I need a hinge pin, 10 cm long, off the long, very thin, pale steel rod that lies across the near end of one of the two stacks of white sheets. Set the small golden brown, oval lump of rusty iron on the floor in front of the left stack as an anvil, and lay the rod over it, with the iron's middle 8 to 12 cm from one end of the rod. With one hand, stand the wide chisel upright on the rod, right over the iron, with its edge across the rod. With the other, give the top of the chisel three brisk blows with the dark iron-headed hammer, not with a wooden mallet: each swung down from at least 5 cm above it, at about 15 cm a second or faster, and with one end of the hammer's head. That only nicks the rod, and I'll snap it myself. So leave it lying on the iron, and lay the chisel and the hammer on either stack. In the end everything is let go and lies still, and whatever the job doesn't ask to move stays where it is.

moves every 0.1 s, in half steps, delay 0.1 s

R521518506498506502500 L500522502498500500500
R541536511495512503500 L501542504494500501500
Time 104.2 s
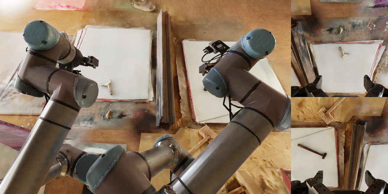C556 R573640375504588547400502504088 L433638383502586550400500504088

R581572523493524507500 L500584510490498500500
R616600533488536510500 L502618513486498499500
R641624540488544512500 L501644516482498501500
R656638545485548514500 L501660516480498500500
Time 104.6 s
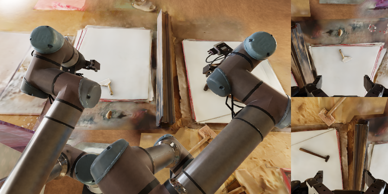C556 R583649378506590544401499515088 L433649384502588547400501503088

R664644546485550514500 L501668518480498500500
R668648547483550513500 L501672518478498500500
R669650545483552513500 L501674518478498500500
R669650545483552513500 L501676516478498500500
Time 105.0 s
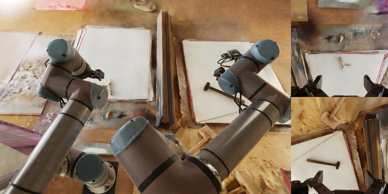C556 R601664383509592537406496533088 L433666386501592540400501502088

R669652545483552515500 L501676516478498500500
R668652547483552515500 L501676516478498500500
R670648547483552513500 L501676516478498500500
R672648548483552513500 L501676516478498500500
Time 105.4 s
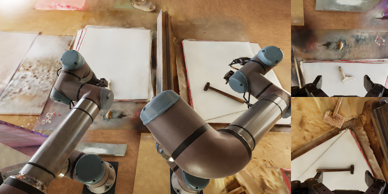C556 R623684390510596527417493555088 L433690389501596530400501501088

R672650548483552513500 L501674516478498500500
R672650548483552513500 L501674516478498500500
R672650548483552513500 L501674516480498500500
R670650547483552513500 L501676516480498500500
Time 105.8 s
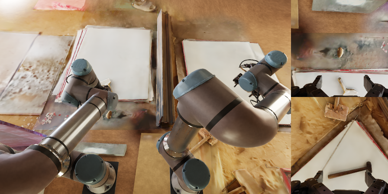C556 R644702395509598518431493572088 L433711391501598521400501500088

R670650547485552514500 L501676516480498500500
R670650547485552514500 L501676516478498500500
R670652547485552514500 L501676516478498500500
R670652547483552513500 L499676516478498500500
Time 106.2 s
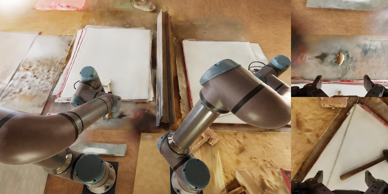C556 R665720401507599510449495586088 L434732394500599512400500500088

R668652547483552515500 L499676516478498500500
R668652547483552515500 L501674516478498500500
R628616536486540512500 L501632514484498501500
R587582524490526508500 L501590508490498500500
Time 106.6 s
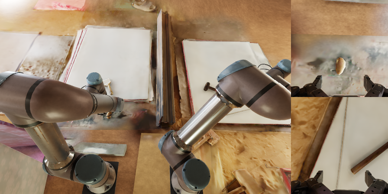C556 R685737407502600502469498595088 L434753395500600502400500499088

R548548513495516505500 L501552506494498501500
R524526504498508502500 L499526504
R512512502 L500512502
R506506499 L500506502
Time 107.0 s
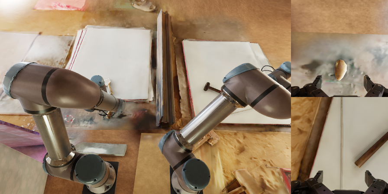C556 R690743409500600500475500597088 L434759396500600500400500498088

R502504500
hold
hold
hold
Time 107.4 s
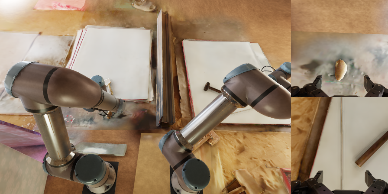C556 R691743409500600500475500597088 L434760396500600500400500498088

hold
R510518502500498500460 L502506500500502500472
R520540504500498500460 L502514498500502500472
R539582509500500500460 L502530498500502500472
R559616513 L503546496
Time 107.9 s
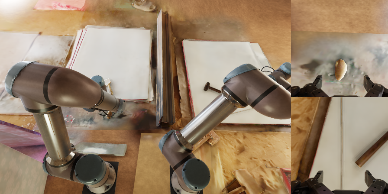C556 R692746409500600500475500597071 L434761396500600500400500498072

R562638515500500500460 L503556496500504500488
R562650515500500500462 L505560497
R547638511500500500470 L503556496
R531626506500500500471 L503552496
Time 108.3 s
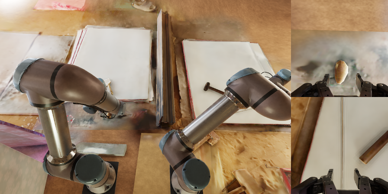C556 R699763411500600500475500597032 L434767396500600500400500499060

R520596504500500500486 L503544496
R510574502 L503536496
R506550501 L501530496
R504536501 L501526496
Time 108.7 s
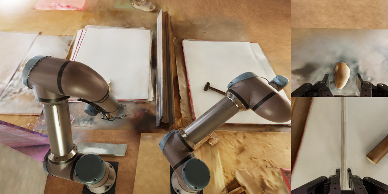C556 R701774411500600500475500597018 L434772396500600500400500500060

R502522500 L501520496
R502514500 L500514498
R502508500 L500508498
R502506498 L500506498
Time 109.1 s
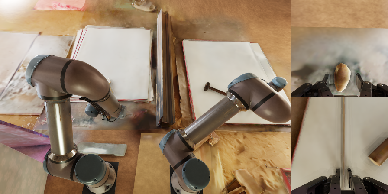C556 R702776411500600500475500597018 L434774396500600500400500500060

R500506498
R500506498
R500506498
R500506498
R500506498
R500506498
R500506498
R498506498
R498506498
R498502498500500500482 L500500500500500500460
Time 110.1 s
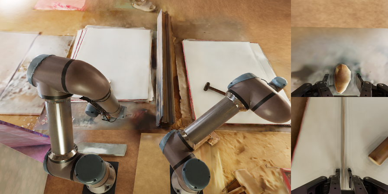C556 R702776411500600500475500597018 L434775396500600500400500500060

R496500497500500500482 L500502500500500500460
R496500497500500500482 L500502500500500500460
R496500497
R496498499 L500500500500500500460
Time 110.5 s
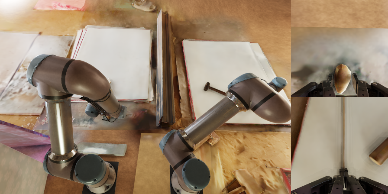C556 R702776411501600500475500597003 L434775396500600500400500500035

R496498499 L500500500500500500464
R496492499 L500494500500500500464
R496484501 L500486500500500500464
R498462502 L500464500
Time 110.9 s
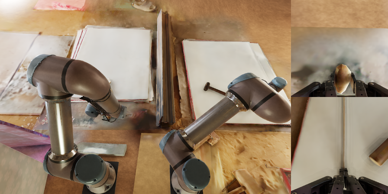C556 R701776411501600500475500597003 L434775396500600500400500500036

R498440502 L500440500
R498414502 L500416500
R498396502 L500398500
R498414502 L500416500
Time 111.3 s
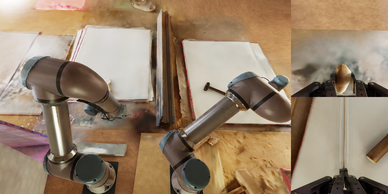C556 R702770411501600500475500597003 L434769396500600500400500500036

R498438502 L500440502
R500462502 L500464502
R500478502 L500480502
R500488502 L500490502
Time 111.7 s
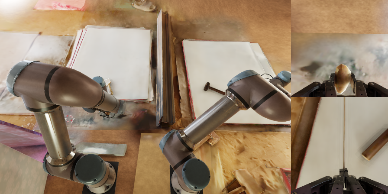C556 R701762411500600500475500597003 L434760395500600500400500500036

R500496502 L502494502
L502496502
R500506500
R500506500
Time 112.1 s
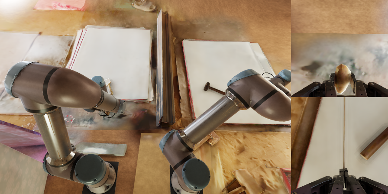C556 R701760411500600500475500597003 L434760396500600500400500500036

R500506500
R500506500
R500506500
R500506500
R500504498
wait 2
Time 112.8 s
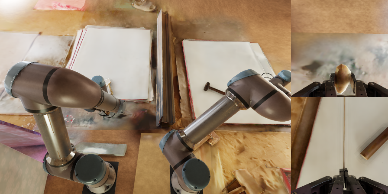C556 R701761411501600500475500597003 L434760396500600500400500500036

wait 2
R492488499500502500497 L515504505
R486476499500504500497 L531508510500502500490
R473450501500510500497 L563514520
R463426503500514500497 L590520531500504500490
R449414503500516500497 L611524537500506500490
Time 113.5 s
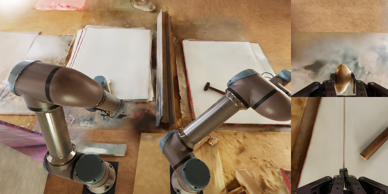C556 R699758411500600500478500597003 L439761397500600500400500501036

R442408504500518500497 L625528541500506500490
R431410502500518498497 L617536538
R420416502500518498497 L606542532
R405426499500516498497 L575550522
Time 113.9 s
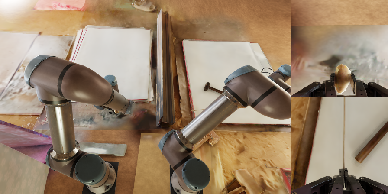C556 R692748411501600500485500599003 L453765402500600500400500503036

R393438497500514498497 L550558515
R377452494500514498497 L527554509
R365462494500512498497 L513550504
R351474491500512498497 L508536501
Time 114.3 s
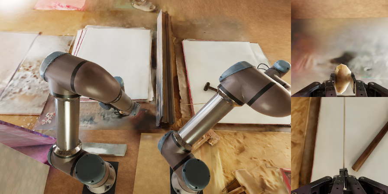C556 R679741411501600500491500600003 L459771403500600500400500503036

R341482489500510498497 L504522501
R335486488500510498497 L502512500500502500525
R331490488500508498497 L502504500500502500525
R330492487500508500497 L502500500500502500525
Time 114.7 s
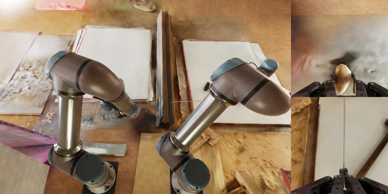C556 R660739409502600500495500600003 L459774403500600500400500503036

R330492487500508500497 L502498500500502500525
R330494487500510500497 L500480500500500500518
R329494489500510498497 L500460500
R327494489500510498497 L492424509500502500500
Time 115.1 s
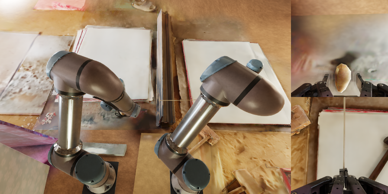C556 R639739408501600500499500600003 L459773403500600500400500504060

R323494490500508498497 L485394518500506500500
R317494491500508498497 L457372545500516500500
R312494492500506498497 L435360567500526500500
R304496495 L412356590500534500500
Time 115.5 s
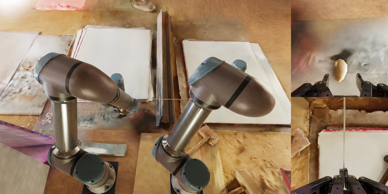C556 R618739407502600499502501600003 L457761407500600500400500508060

R298496496500504498497 L400352604500538500500
R287498498 L390352612500542500500
R278498500 L385350615500544500500
R272500501 L383350617500544500500
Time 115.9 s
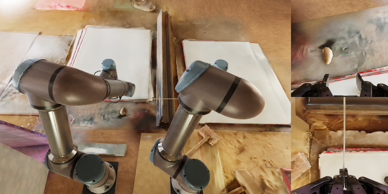C556 R593738407503600499504501600003 L445743420500600500403500525060

R268500502 L383350617500544500500
R264500504 L383350617500544500500
R262500503 L383350617500546500500
R262500503 L381354617500546500500
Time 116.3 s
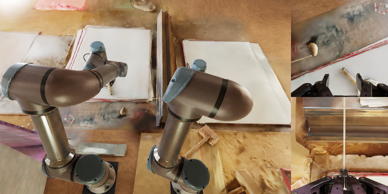C556 R568739407503600499504501600003 L433728433500600500408500540060

R261500505 L381354617500546500500
R261500505 L381354617500546500500
R259502505 L381354617500544500500
R260502503 L381354617500544500500
